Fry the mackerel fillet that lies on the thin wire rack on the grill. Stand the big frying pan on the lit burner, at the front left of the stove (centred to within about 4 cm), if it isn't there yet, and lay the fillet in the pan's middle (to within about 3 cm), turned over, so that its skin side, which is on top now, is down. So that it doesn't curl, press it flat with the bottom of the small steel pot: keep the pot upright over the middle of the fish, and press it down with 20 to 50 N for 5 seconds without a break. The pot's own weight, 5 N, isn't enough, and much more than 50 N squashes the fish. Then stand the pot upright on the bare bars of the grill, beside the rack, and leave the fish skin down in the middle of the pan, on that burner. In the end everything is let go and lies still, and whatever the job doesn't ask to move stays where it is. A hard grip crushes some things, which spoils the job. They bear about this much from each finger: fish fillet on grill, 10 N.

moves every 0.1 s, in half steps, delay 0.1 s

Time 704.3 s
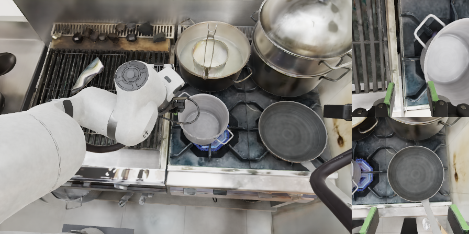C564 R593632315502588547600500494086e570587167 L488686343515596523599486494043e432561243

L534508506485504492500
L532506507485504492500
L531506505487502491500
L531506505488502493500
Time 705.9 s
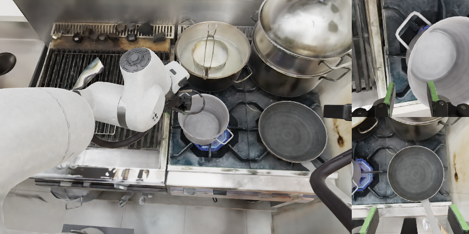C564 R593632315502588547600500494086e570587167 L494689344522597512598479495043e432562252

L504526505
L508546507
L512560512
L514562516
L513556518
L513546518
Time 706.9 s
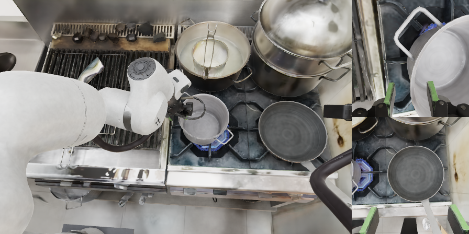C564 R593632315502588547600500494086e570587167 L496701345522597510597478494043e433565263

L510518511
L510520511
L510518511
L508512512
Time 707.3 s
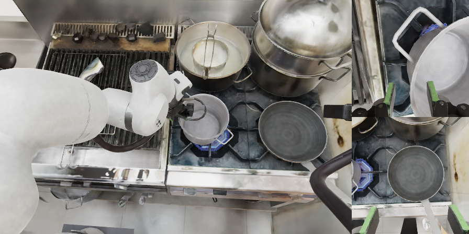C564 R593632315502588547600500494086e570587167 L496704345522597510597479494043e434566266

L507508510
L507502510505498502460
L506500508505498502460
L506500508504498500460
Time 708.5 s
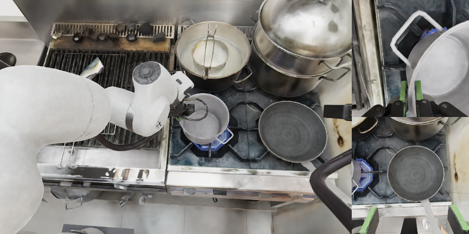C564 R593632315502588547600500494086e570587167 L497704346521597513598479494009e434567267

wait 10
L499472498
L499442498
L499432498
L499404498
L497382499
L499386498
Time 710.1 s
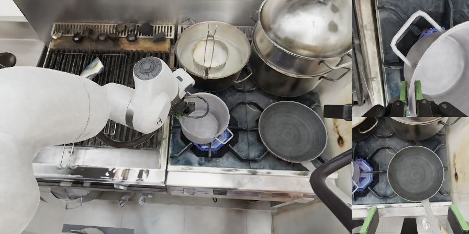C564 R593632315502588547600500494086e570587167 L498700346520597511598480495009e434566264

L477390502
L455398503
R507524497491496500500 L427422505505502497491
R514546493484492499500 L407442509505500497491
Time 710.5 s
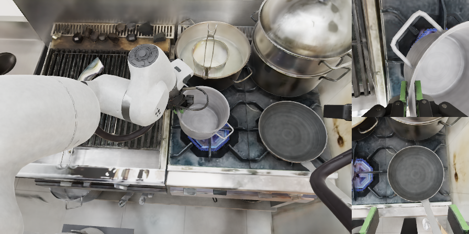C564 R593632315502588547600500494086e570586168 L494689348520597511598480495009e432563256

R524568489477488498500 L394460506507500497491
R523558492479488497500 L418468499505500497491
R526562490477486498500 L421470497505500497491
R528564489476486496500 L420468500507502497491
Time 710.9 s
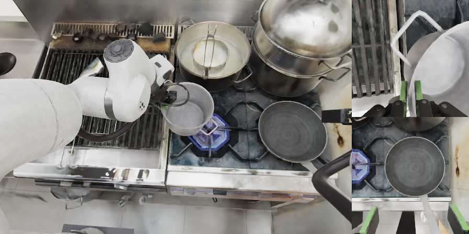C564 R594639314501592540600500498086e571583171 L482689350520597512598481495009e430562252

R529572486471484496500 L411468504509502496491
R524554489479486497500 L428466503509500496491
R524556491476486496500 L425466504509500496491
R526558490476484496500 L423466505509500496491
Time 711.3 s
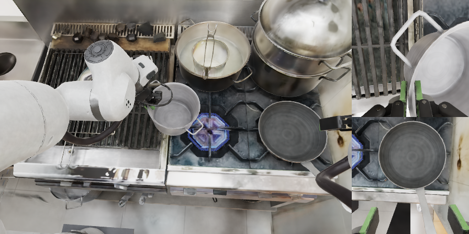C564 R597649313499595530600500503086e572578176 L470690351519597512598481495009e428561251

R531566490473482495500 L412466506509500496491
R525550493479486497500 L429466505509500496491
R525552493477486498500 L427466504509500496491
R526554494477486498500 L425466504511500495491
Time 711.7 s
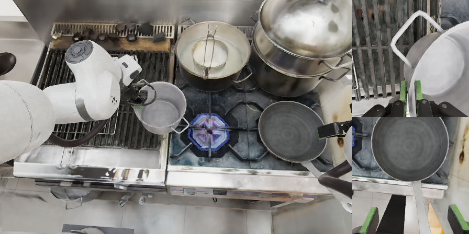C564 R601659311499598518600499510086e574572184 L457691352519597513598481495009e426561250

R530562493474484497500 L415468507511500495491
R524548495479486497500 L434466505511500495491
R524556495480488496479 L430474506511500495491
R523564493480488496479 L430480506511500495491
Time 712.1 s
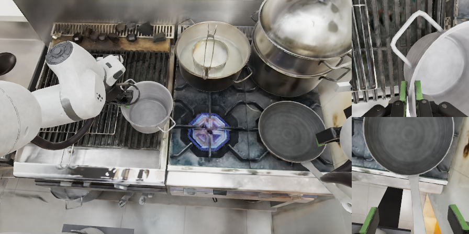C564 R603667309499600509599500514085e575568192 L447692353519597514598481496009e425561250

R520560495485488496481 L438482505509500496491
R518572496490490498491 L450502506509500496491
R514582496495492498500 L465524505508502494491
R509564496497494499500 L483520506508502494491
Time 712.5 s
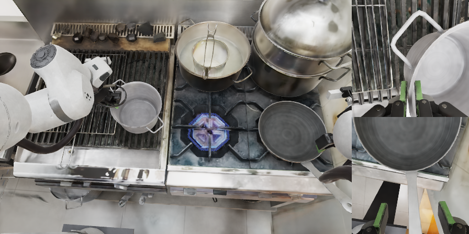C564 R606677308499600501598501518065e577565201 L437695353519597516598481495009e423561252

R506572489 L494532507506502495491
R504572489 L500534509507500497491
R502560490 L504522509507500497491
R501560488 L507514510506500495491
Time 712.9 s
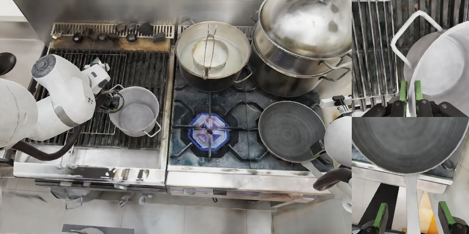C564 R606687306499600499598501518065e578563207 L435703353520597516598481495009e423563257

R502552490 L511504510506500495491
R503548492 L512494512506500495491
R504542494 L512492512507502497491
R504536494 L512494512507502497491
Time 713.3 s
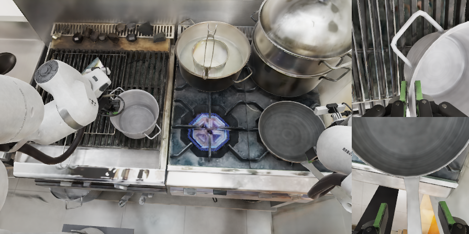C564 R606694305499600499598501518065e579562211 L435706353520597516598481495009e423563261

R505524496 L511500510505500497491
R504514498 L511506510
R504508500 L511510508
R503504501504496498500 L511514508
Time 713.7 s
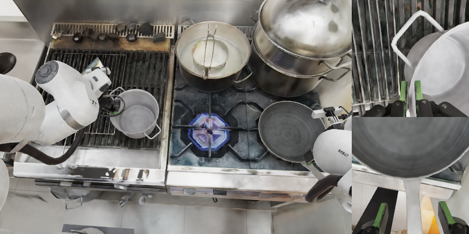C564 R606696304499600498598501518065e579561214 L435706353520597517598481495009e423564261

R503504501 L512516507
R502502499 L512514507
R502502499 L514510507
L514506507
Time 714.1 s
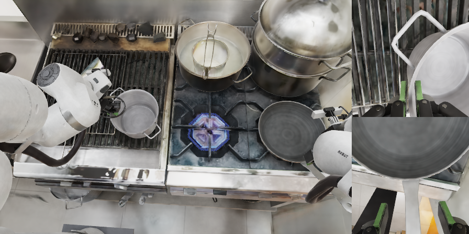C564 R606697304500600499598500520065e579561214 L435708353520596518598481495010e423564263

L514506507
L514506507
L514506507
L513506505
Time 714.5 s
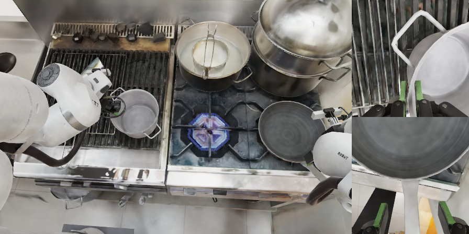C564 R606697304500600500598500520065e579561214 L435708354520596518598481495010e423564263

L510506502
L506506499
L504506500
L504506500
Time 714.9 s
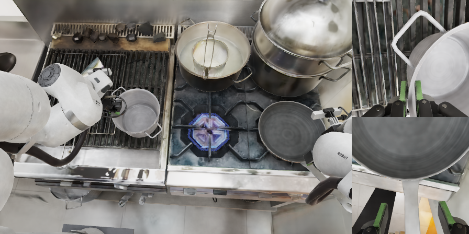C564 R606697305500600500598500520065e579561214 L436708354521596519598480495010e424564263

L504506500
L504506500
L504506500
L504506498
L504506498
L504506498
L504506498
R501522488 L504506498499500498533
R503544479500498500500 L504506498499500498533
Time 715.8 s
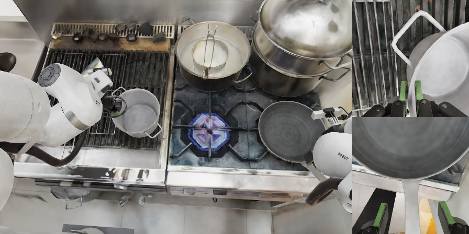C564 R606697304500600500598500520065e580561214 L436708354521596519598480495010e424565264

R504562476 L504506498499500498533
R505574478499496498500 L502498504502500499523
R508576485 L492462502504500498514
R510570493 L488436497504500498505
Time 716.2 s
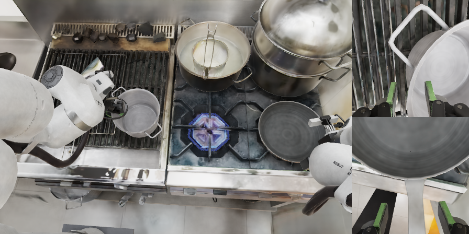C564 R605704301499600502598500521065e580561216 L437710354521596518598480495040e424565265

R513560499 L483422488
R512544503 L483430482
R511530506 L481432474
R510518506 L480440467
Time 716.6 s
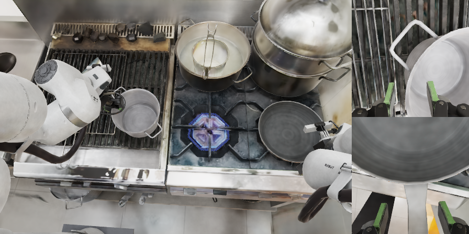C564 R605711300500600501598500522065e581560225 L436703356522595521597479493043e423563260

R511512508 L478448462
R509508509 L478452462
R509508509 L478458462495498503500
R508508507 L478462464495498503500
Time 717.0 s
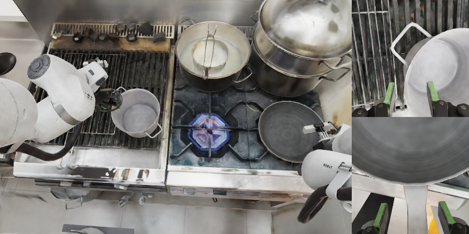C564 R606711300500600501598500522065e582560227 L436698356523595521597478493043e423562255

R507508506 L478464464495498503500
R504506503 L478466464495498503500
L477466465495498503500
R498500501501500502460 L479472466495496503500
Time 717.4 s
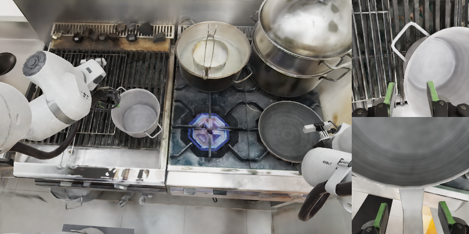C564 R607713300501600500598499522065e582560230 L435695355523595520597478492043e423561252

R498498501501500502460 L480478467495496503500
R497496499501500502460 L480482467495496503500
R497496499500500500460 L482486466
R497496499500500500460 L481486469
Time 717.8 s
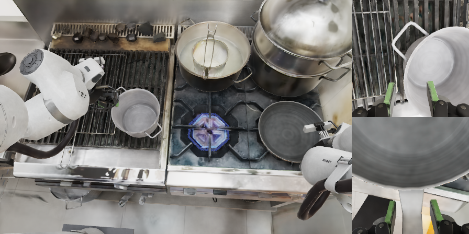C564 R607713301500600500597500522037e582560230 L435693355523595520597478493043e423561250

R497496499500500500464 L481486469
R497496499500500500464 L484486475
R497496499500500500464 L490486483
R497496499 L495490489
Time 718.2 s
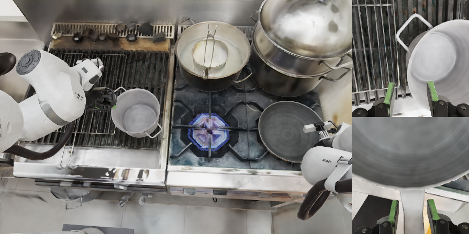C564 R607713301500600500597500522037e582560230 L433692352522596518598479495042e423561248

R497496499 L500496496
R497496499
R497496499 L502504504
R497496499 L503504505
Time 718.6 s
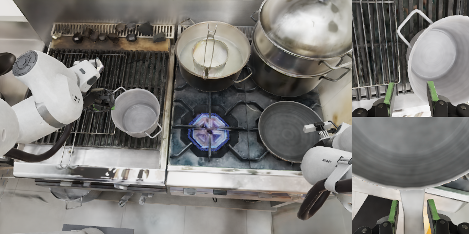C564 R607713301500600500597500522037e582560230 L432691350521596518598479495043e423560245

R497496499 L503504505
R497496499 L503504505
R497496499 L503504505
R497498499 L503504505
L503504505
L503504505
L502504508
L502502508
L502500508
